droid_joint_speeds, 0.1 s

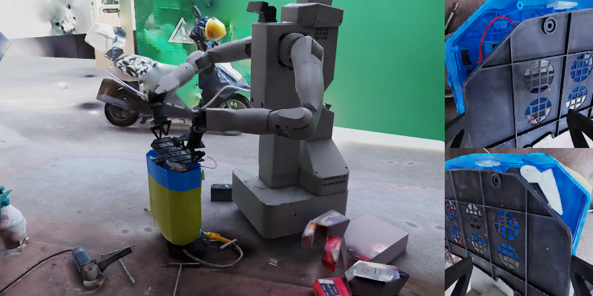R joints -69 -49 92 86 -130 -54 -18, 604 -129 546, -3 52 -85, 22 -83 -52, 90. L joints 37 50 -58 -105 137 30 -57, 530 131 526, 18 -38 -90, 17 -89 41, 90. Camera 942 1776 1176, -31 -89 -34, -94 33 0

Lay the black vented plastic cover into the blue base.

[0.00, 0.04, 0.01, -0.07, 0.03, -0.01, 0.05, 0.01, 0.01, -0.03, -0.02, 0.09, -0.01, 0.08, 0.05, 0.00]
